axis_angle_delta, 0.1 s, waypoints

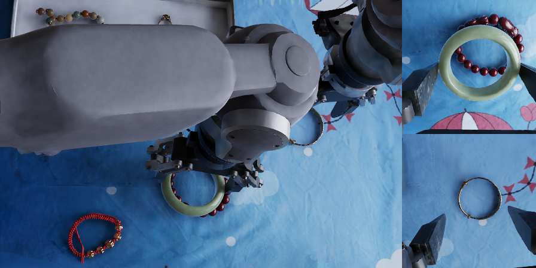R 488 -163 49, 0 0 -100, 11 -99 0, 73. L 395 1 43, -2 0 -100, -18 -98 0, 81. Camera 154 189 863, 34 -23 -91, -7 -97 21

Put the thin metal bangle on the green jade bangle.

right position: 0.4 -0.5 0.0; rotation: 0.02 0.01 -1.00 1.4; gripper: 7.2
left position: 0.2 0.1 0.0; rotation: -0.03 -0.85 -0.52 0.8; gripper: 7.2
